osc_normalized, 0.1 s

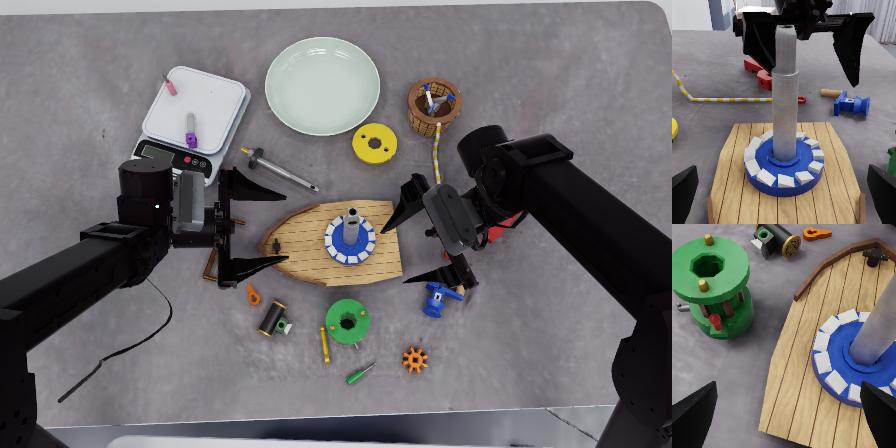R 326 -80 80, -28 71 -65, 93 37 1, 79. L 359 93 103, 7 -98 -20, -100 -7 0, 88. Camera 148 13 748, 32 0 -95, 0 -100 0

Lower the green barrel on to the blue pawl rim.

[-0.138, 0.023, 0.067, 0.004, -0.003, 0.019, -0.76, 0.000, 0.000, 0.000, 0.000, 0.000, 0.000, -1.00]
